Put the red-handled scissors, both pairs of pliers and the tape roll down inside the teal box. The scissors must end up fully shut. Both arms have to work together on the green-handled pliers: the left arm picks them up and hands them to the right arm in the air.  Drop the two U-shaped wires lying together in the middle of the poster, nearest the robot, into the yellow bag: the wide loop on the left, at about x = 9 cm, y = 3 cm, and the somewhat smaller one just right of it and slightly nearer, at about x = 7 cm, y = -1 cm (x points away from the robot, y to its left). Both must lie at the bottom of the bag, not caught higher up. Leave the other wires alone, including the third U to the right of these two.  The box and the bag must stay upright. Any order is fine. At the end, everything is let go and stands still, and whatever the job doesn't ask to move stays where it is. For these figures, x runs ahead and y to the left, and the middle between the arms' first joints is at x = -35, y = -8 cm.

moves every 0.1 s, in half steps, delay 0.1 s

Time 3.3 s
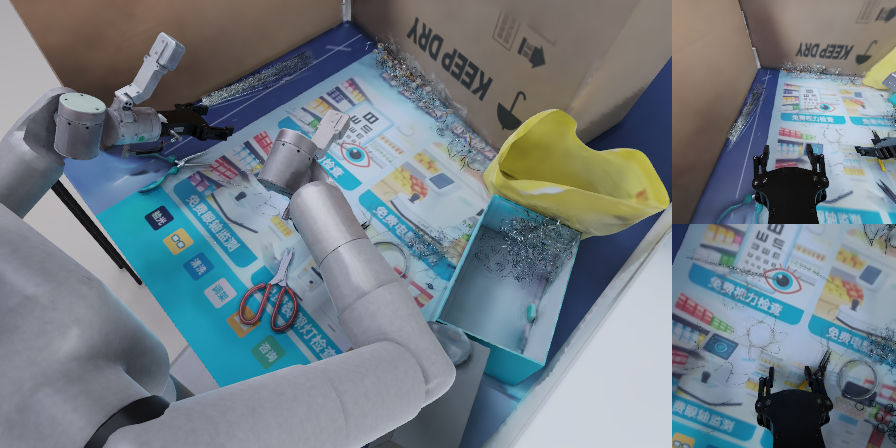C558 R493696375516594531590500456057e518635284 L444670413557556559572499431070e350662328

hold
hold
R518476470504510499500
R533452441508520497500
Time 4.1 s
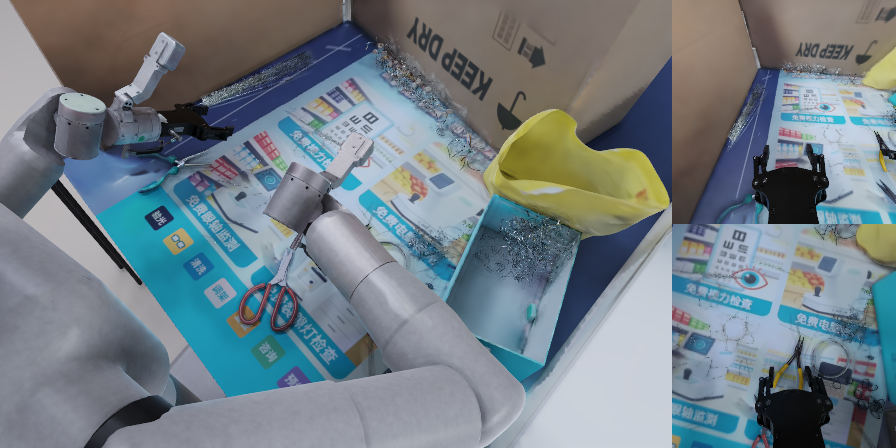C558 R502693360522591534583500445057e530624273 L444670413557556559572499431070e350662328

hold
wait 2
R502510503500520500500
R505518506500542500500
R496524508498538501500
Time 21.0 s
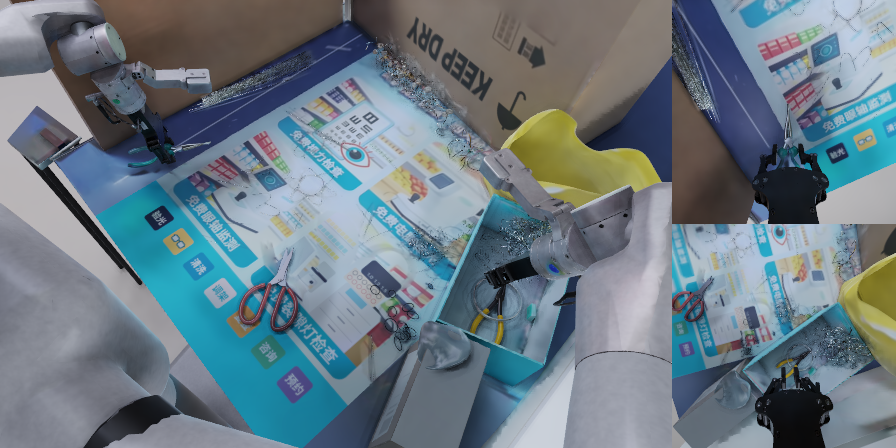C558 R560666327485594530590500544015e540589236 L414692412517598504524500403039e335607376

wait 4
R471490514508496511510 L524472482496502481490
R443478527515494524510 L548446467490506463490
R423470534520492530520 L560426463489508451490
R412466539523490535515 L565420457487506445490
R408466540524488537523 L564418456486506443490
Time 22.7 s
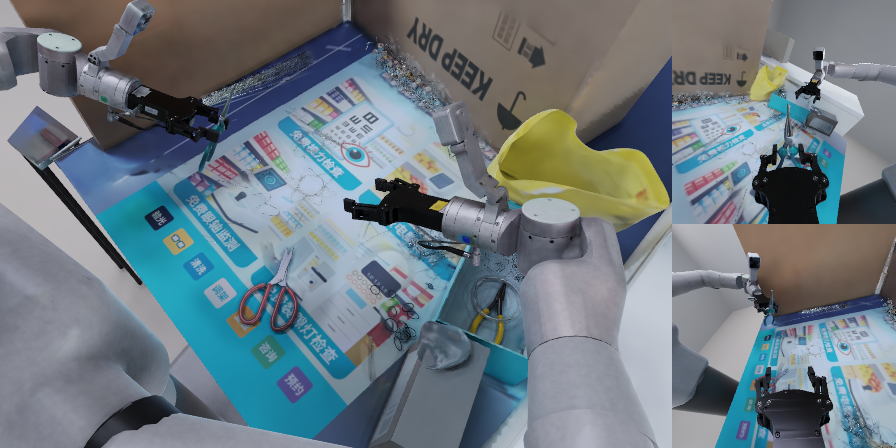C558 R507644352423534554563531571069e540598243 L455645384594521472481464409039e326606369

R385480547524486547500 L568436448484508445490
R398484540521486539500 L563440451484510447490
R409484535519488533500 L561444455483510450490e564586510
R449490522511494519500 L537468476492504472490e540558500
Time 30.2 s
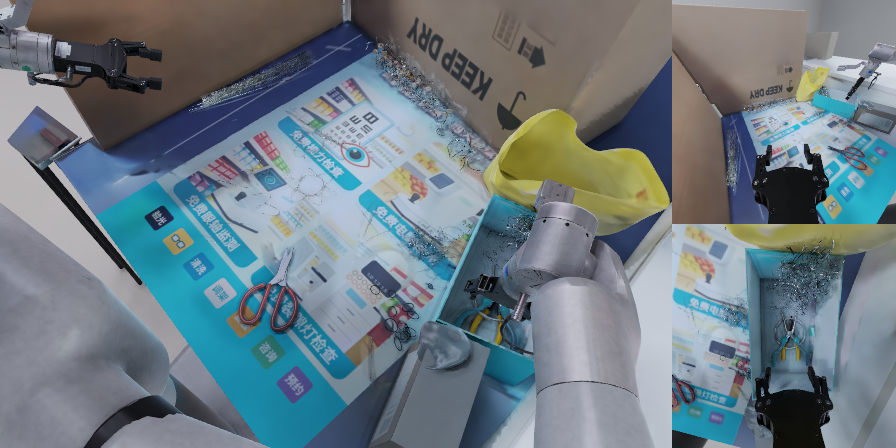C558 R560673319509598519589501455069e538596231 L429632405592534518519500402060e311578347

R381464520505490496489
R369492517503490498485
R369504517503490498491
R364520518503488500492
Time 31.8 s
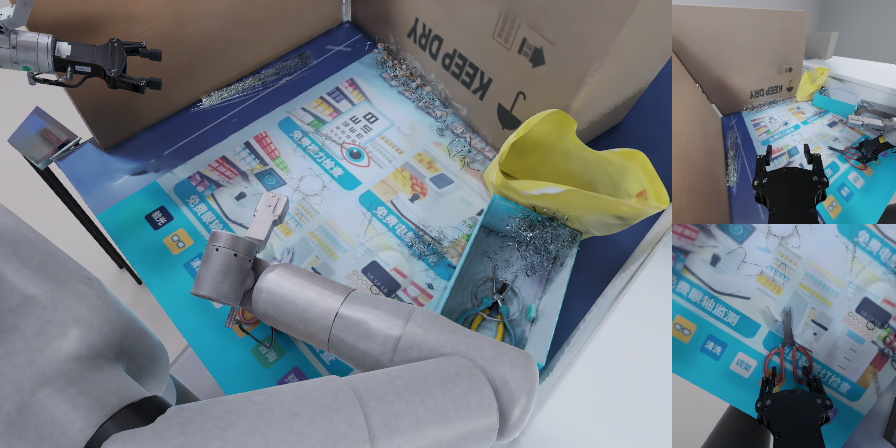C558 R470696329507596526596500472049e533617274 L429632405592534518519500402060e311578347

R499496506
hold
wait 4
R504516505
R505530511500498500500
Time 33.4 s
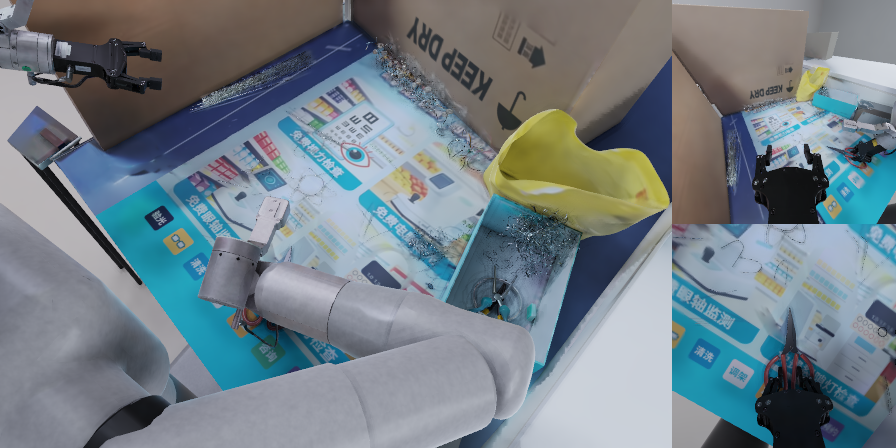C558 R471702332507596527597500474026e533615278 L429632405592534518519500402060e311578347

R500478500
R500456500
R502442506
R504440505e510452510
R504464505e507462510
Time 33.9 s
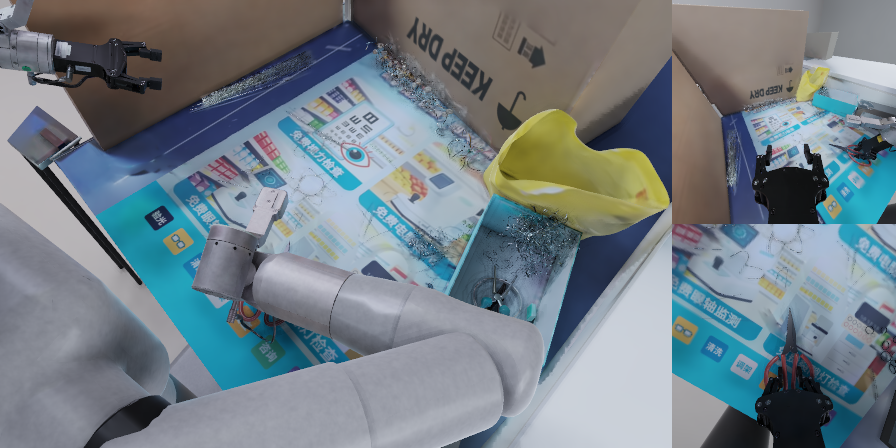C558 R470694331507596525597500474026e534611278 L429632405592534518519500402060e311578347

R504484509
hold
hold
hold
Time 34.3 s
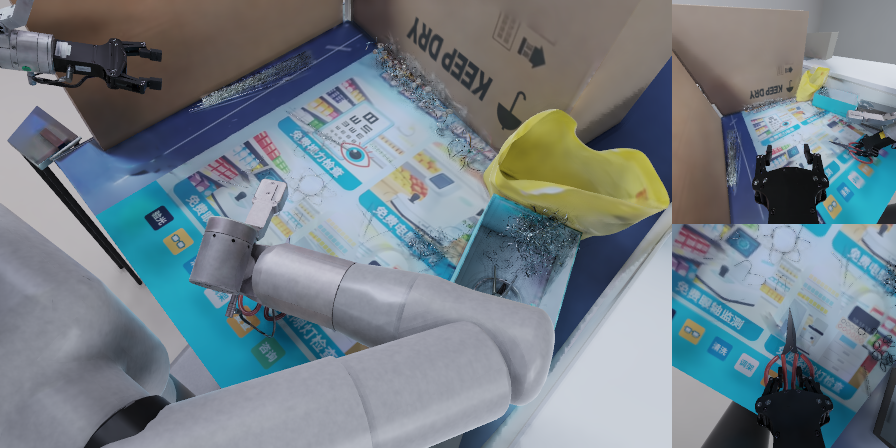C558 R471690332507596527597500474026e535607278 L429632405592534518519500402060e311578347

R536484496500502500490
R571470492500504500490
R612454494502510499490
R630444491502510499490
R640440492503512498490
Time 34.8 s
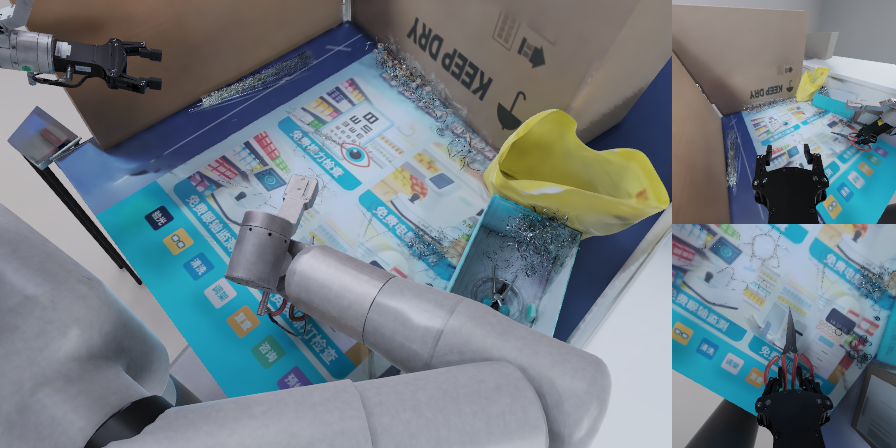C558 R485684329507597525596501473026e540600265 L429632405592534518519500402060e311578347

R640440492503514498490
R642446490503514498490
R644450494503512498490
R646460490502512499490
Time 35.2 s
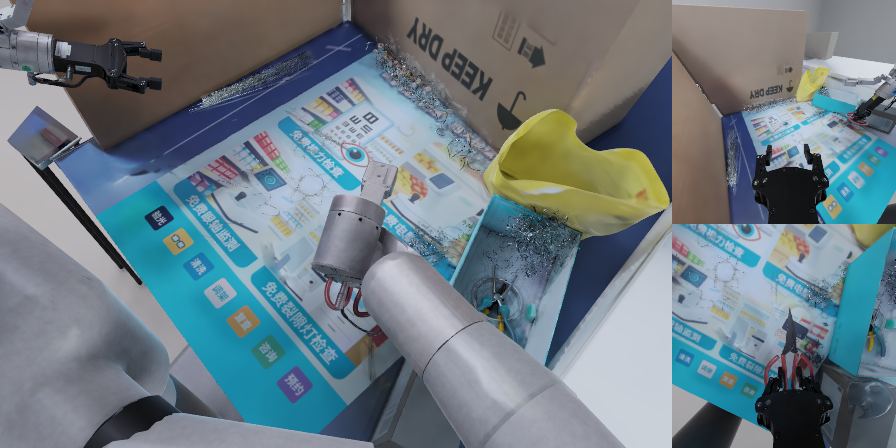C558 R512674327508596525595500467026e541591243 L429632405592534518519500402060e311578347

R648466488503514498490
R648478486502514499490
R645488485502512499490
R645506485502514499490
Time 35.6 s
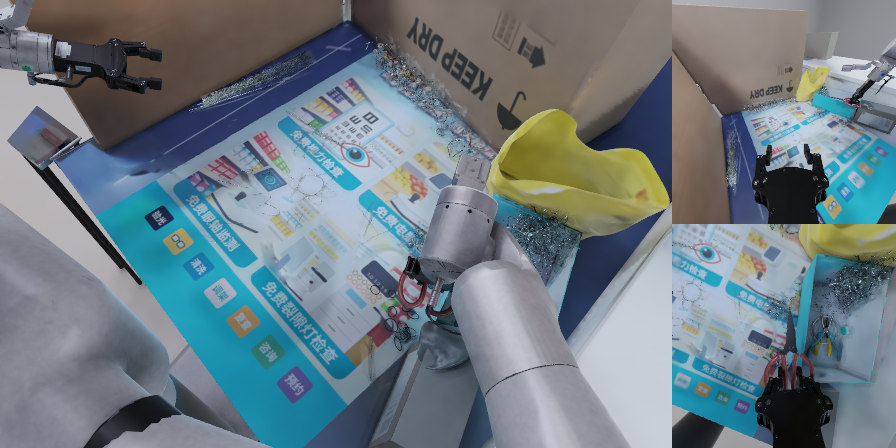C558 R540669325510596525592500462026e539589232 L429632405592534518519500402060e311578347

R641520483500514500490
R601564483497512500490
R562600489497512500490
R519600489495506504490
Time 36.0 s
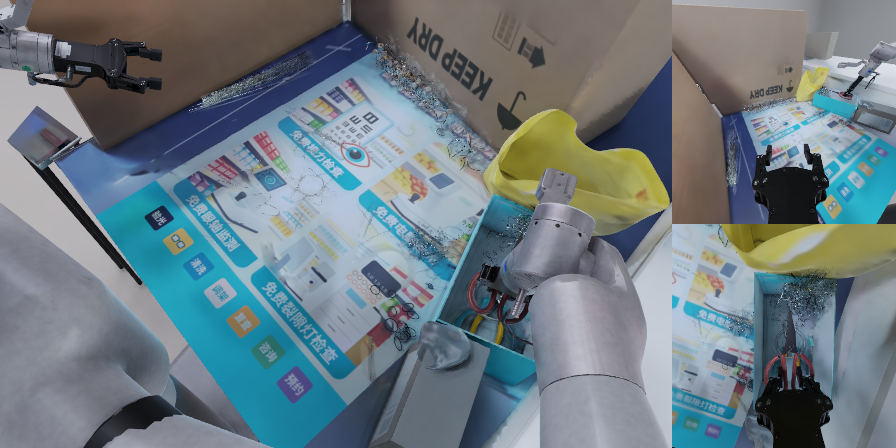C558 R565676323514596526589500454026e539590232 L429632405592534518519500402060e311578347

R503580490
R498558497
R496550495
R499528496500502500514e500516503
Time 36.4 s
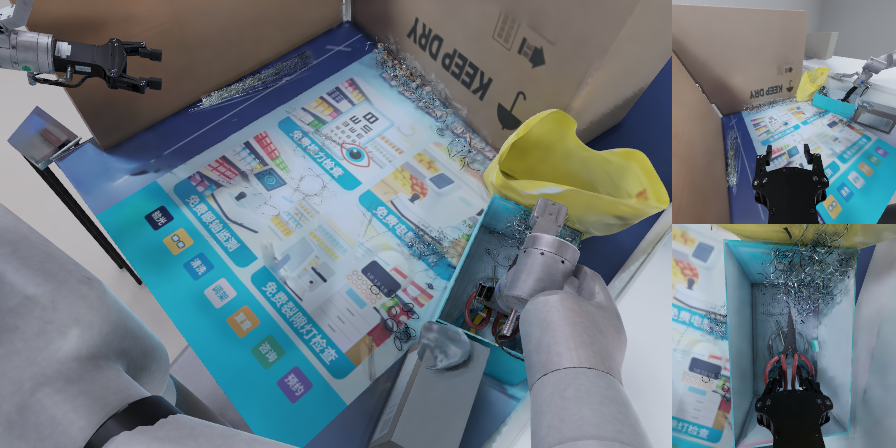C558 R567690322513596525588500452026e540594236 L429632405592534518519500402060e311578347

R498512494500502500511e498512497
R499504496498500501508
R501504494
hold
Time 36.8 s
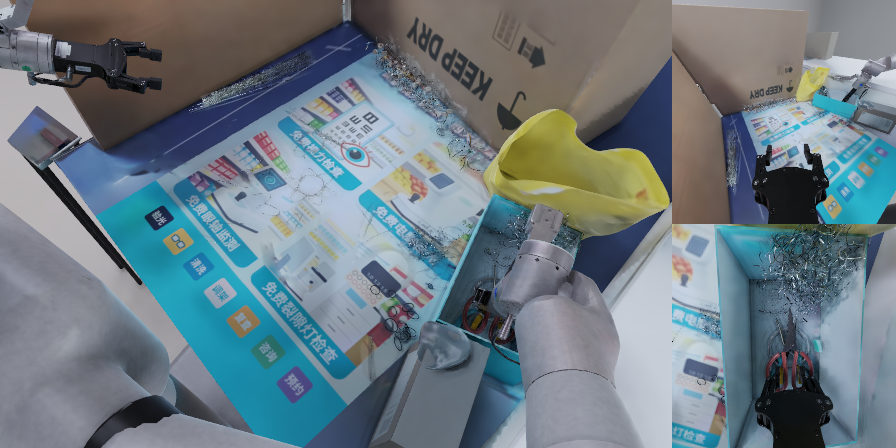C558 R566692322513596524588500452035e540595237 L429632405592534518519500402060e311578347

hold
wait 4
R499474498500498500500
R499446498500494500500
R494408509502478499500
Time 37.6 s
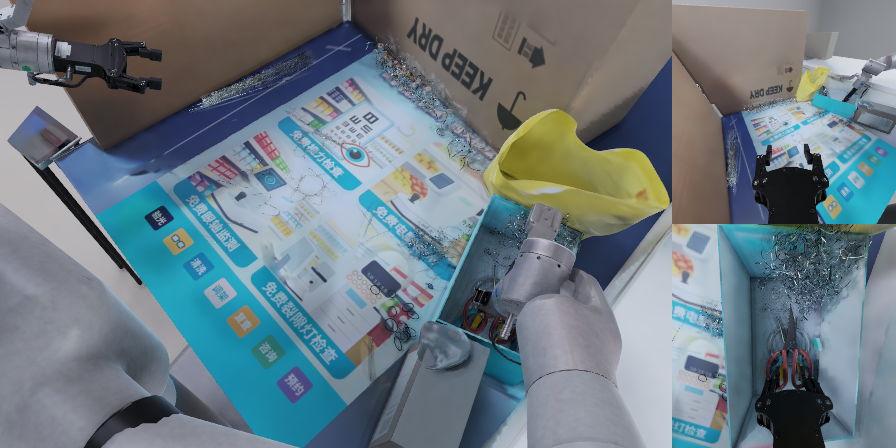C558 R566690321512597523589500454035e540595236 L429632405592534518519500402060e311578347

R487388517503462498500
R457412536503454498495
R428444550500452497495
R399474562500448500490
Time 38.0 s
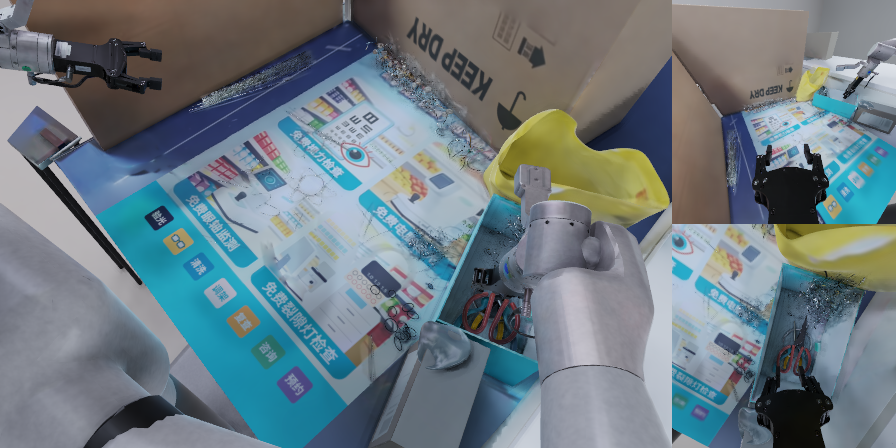C558 R559673325506597525598499480033e539591235 L429632405592534518519500402060e311578347

R389488569500448500493
R385498567499450498490
R385500569499450498493
R384510568500448500491
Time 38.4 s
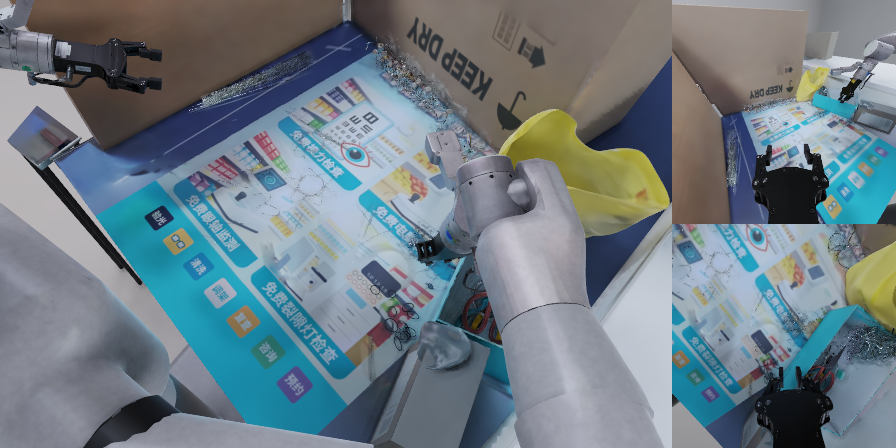C558 R537671338497597525599499517021e541590246 L429632405592534518519500402060e311578347

R384516568500450500494
R386526564497450500500
R388532564499450498500e483484612
R392540562499450498500e472488614
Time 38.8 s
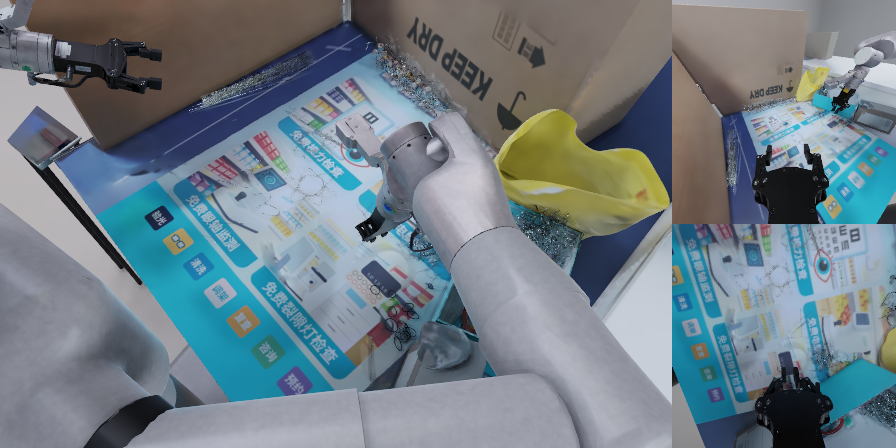C558 R514676352488597522586499550014e540589265 L429632405592534518519500402060e311578347

R396542561498450497500
R394546562498452497500
R392550559499452498500
R391554558497450500500
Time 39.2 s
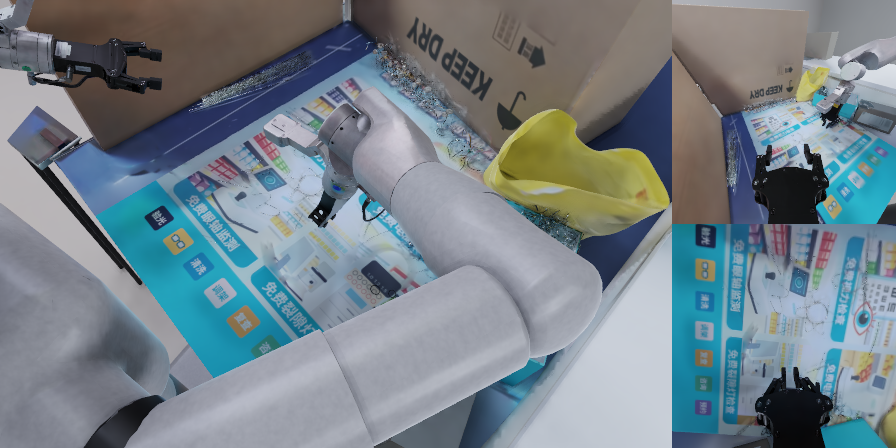C558 R492684365482597516563498577014e532588288 L429632405592534518519500402060e311578347

R393554556496452498500
R405548553498458497500
R414542545499462498500e425538567
R453524524500480500500e458530534
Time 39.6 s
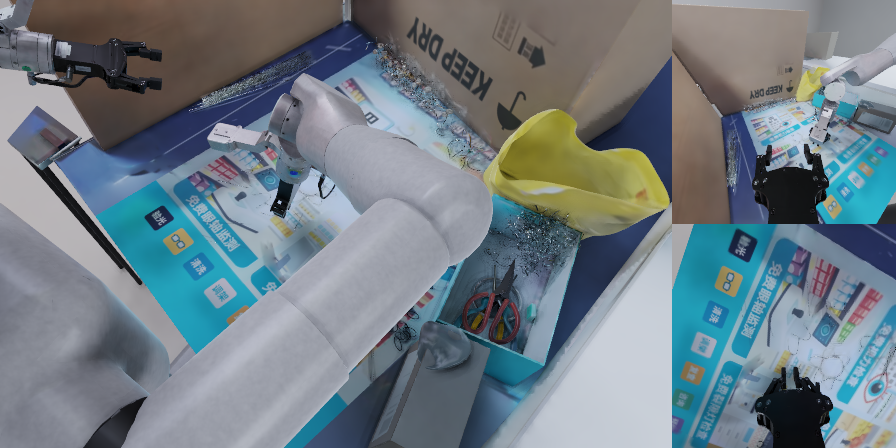C558 R473694376479598508535499594014e518592306 L429632405592534518519500402060e311578347

R479510505
hold
hold
hold
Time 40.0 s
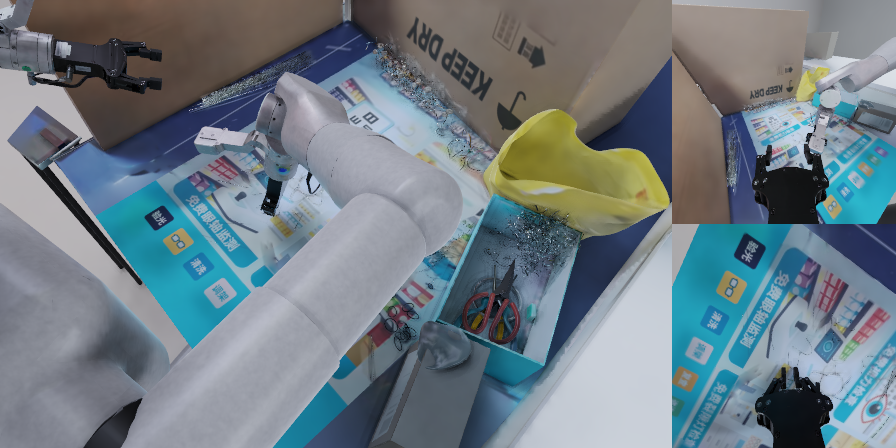C558 R468696378479597507530499596014e513596310 L429632405592534518519500402060e311578347

hold
R488512504
R478526507
R474528505497502500500
R478526504
R487518502
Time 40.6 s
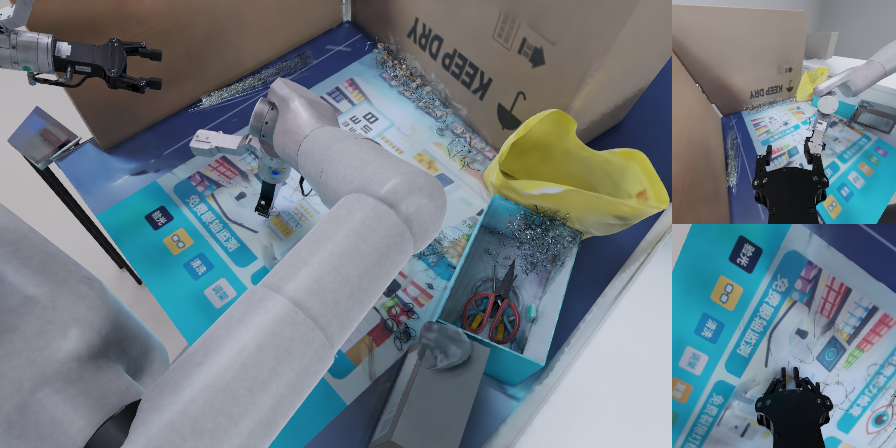C558 R465700379479597507531500595014e511599312 L429632405592534518519500402060e311578347

R494514499e498522497
R499510498e504520495
R498510497
R502508499
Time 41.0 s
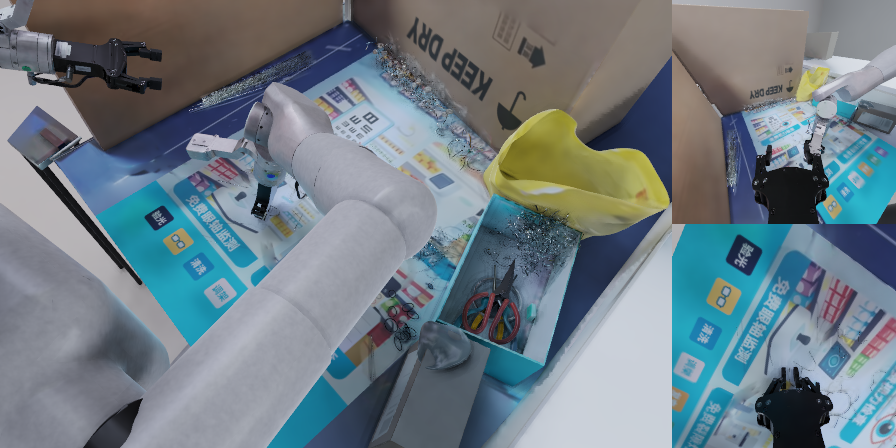C558 R463703380479597507531500595014e509602312 L429632405592534518519500402060e311578347

R504508499
R503508498
R503506498
R502506496
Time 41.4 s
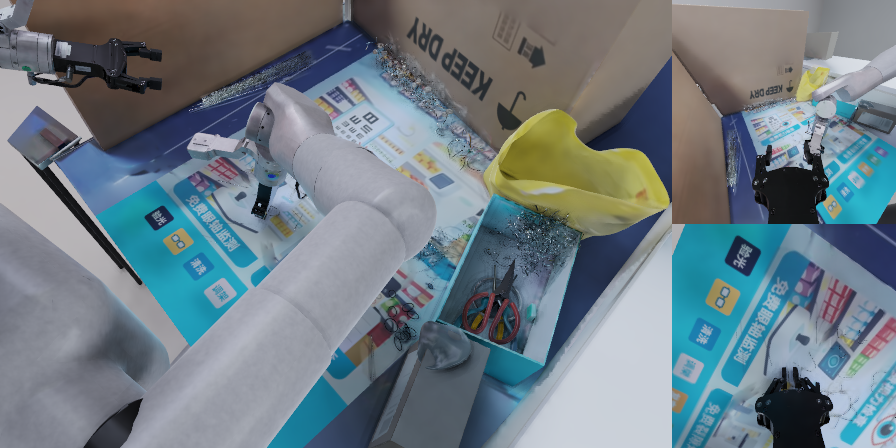C558 R463703380478597507531500595012e509603312 L429632405592534518519500402060e311578347

R502506496
R502506496
R502506496
R502506496
R502506496
R502506496
R502506496
R502506496
R502506496
R502506496
R502508496500500500496
R502508496
R501508494499500498495
R501510494497500500495
R499508496499500498495
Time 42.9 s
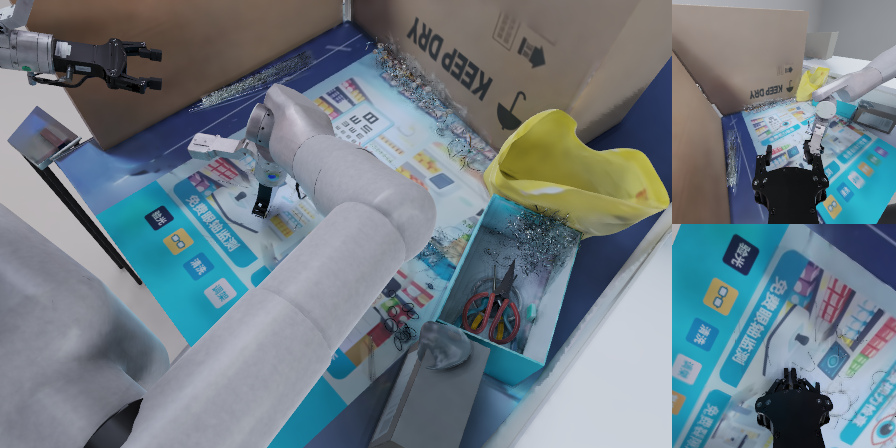C558 R463703380479597508531500595003e509603312 L429632405592534518519500402060e311578347

R499506496
R499506496e504512495
R499506496e504512495
R501490494498500501508
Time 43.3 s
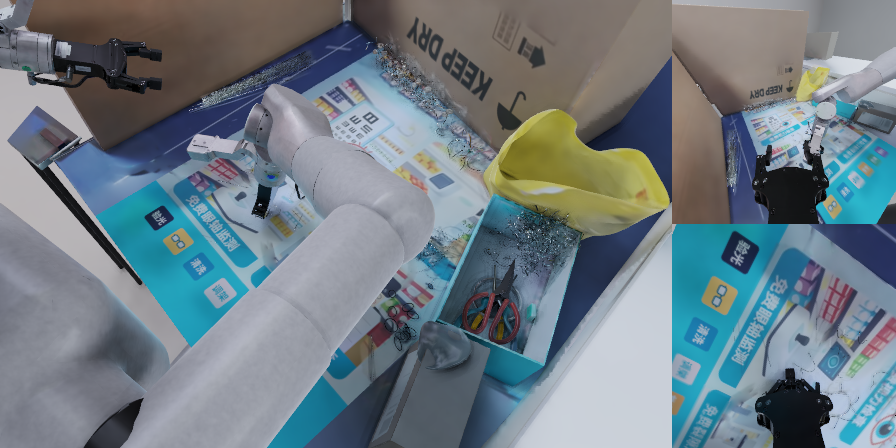C558 R463703380480598508531499595000e509604312 L429632405592534518519500402060e311578347

R501474494
R509460496
R516454501
R514470502
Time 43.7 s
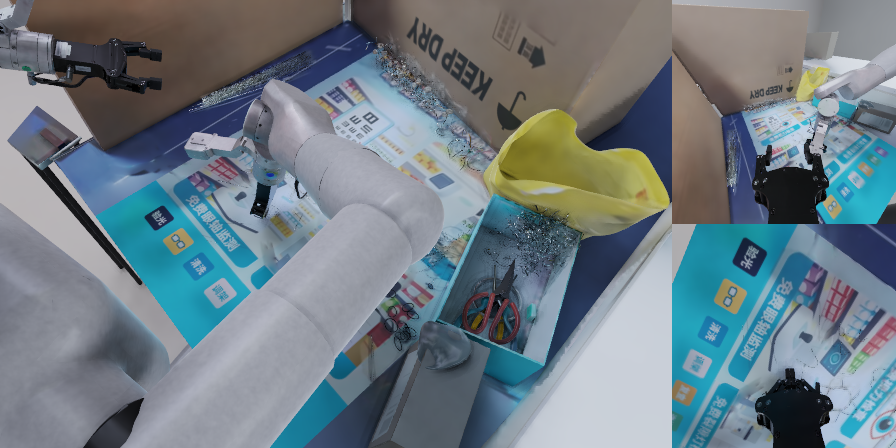C558 R464699378479598506530501595000e511602311 L429632405592534518519500402060e311578347

R506486505
R502492506
R502494506
R502494506
R501496504
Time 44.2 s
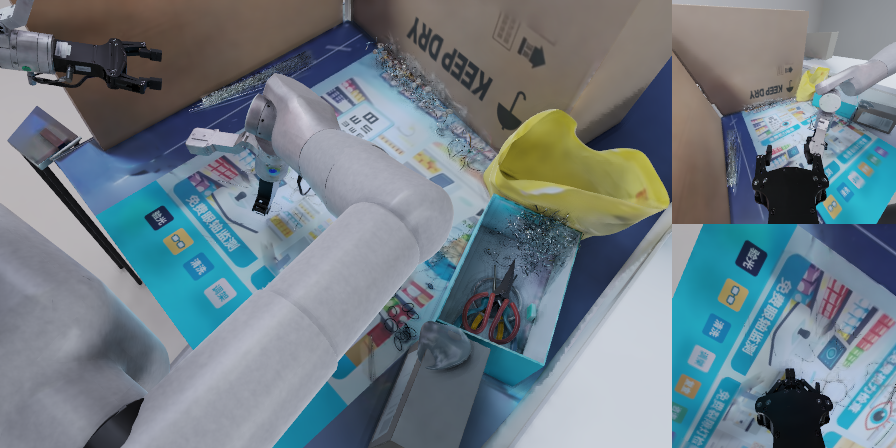C558 R465697378479598506530500595000e513600310 L429632405592534518519500402060e311578347

R502496503
hold
hold
hold
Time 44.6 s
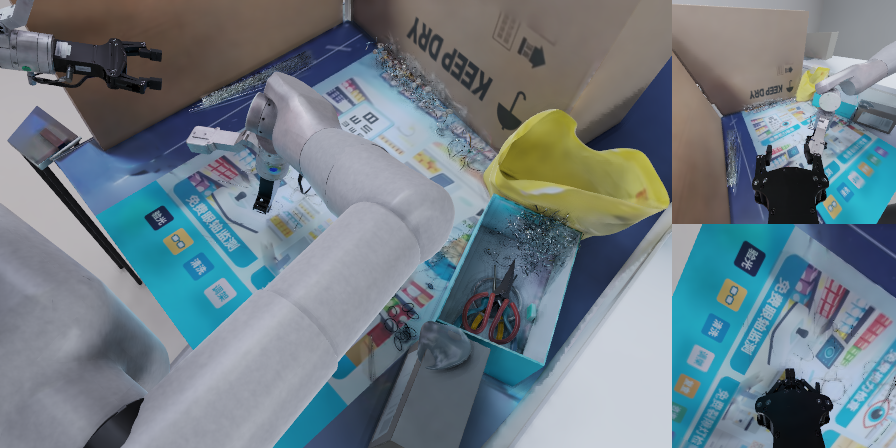C558 R465697378479598507531500595000e513599310 L429632405592534518519500402060e311578347

hold
R508484497497502500500
R517468493496504498500
R530452493496506495500
R536446488495508494500
R546440489495510494500
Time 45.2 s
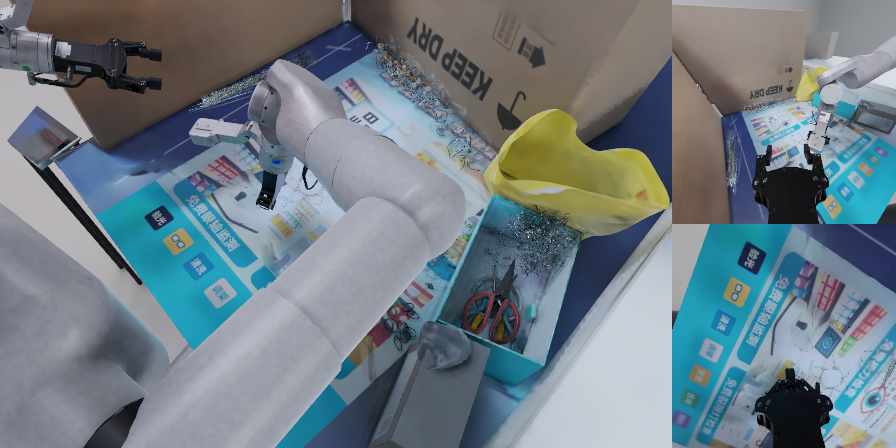C558 R469690376481598504534503594000e515595309 L429632405592534518519500402060e311578347

R553436488497510492500
R566432489498512491500
R572430487500514493500
R585430487501518492500e539462454
